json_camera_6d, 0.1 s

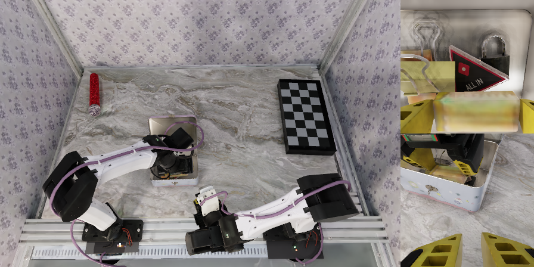R 8 213 869, -32 -43 84, 92 -34 18, 14. L -82 133 966, 16 36 92, 98 -13 -13, 67. Camera 952, -1 -51 -86
{"right": {"position": [0.008, 0.213, 0.869], "rotation": [-0.208, -0.837, -0.506, 0.924, -0.338, 0.178], "gripper": 0.014}, "left": {"position": [-0.082, 0.133, 0.966], "rotation": [-0.072, -0.925, 0.373, 0.984, -0.128, -0.125], "gripper": 0.067}}

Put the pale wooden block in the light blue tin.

{"right": {"position": [0.008, 0.213, 0.869], "rotation": [-0.209, -0.837, -0.506, 0.924, -0.338, 0.178], "gripper": 0.013}, "left": {"position": [-0.076, 0.129, 0.967], "rotation": [-0.084, -0.930, 0.359, 0.979, -0.144, -0.145], "gripper": 0.081}}
